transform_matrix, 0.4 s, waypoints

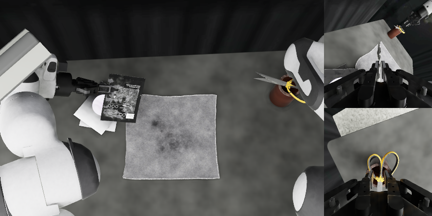R 597 -426 186, 0 0 -100, -95 31 0, 23. L 600 217 160, 4 -91 -42, -61 -36 71, 6. Camera 152 49 1268, 32 -1 -95, -4 -100 0
right matrix: -0.307 -0.952 -0.002 0.597 -0.952 0.307 -0.003 -0.426 0.003 0.001 -1.000 0.186; gripper: 0.023
left matrix: 0.790 -0.612 0.039 0.600 -0.230 -0.355 -0.906 0.217 0.568 0.707 -0.421 0.160; gripper: 0.006

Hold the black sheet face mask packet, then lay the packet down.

right matrix: -0.307 -0.952 -0.004 0.597 -0.952 0.307 0.000 -0.426 0.001 0.004 -1.000 0.188
left matrix: 0.429 -0.881 0.198 0.566 -0.383 -0.376 -0.844 0.128 0.818 0.286 -0.499 0.190; gripper: 0.000
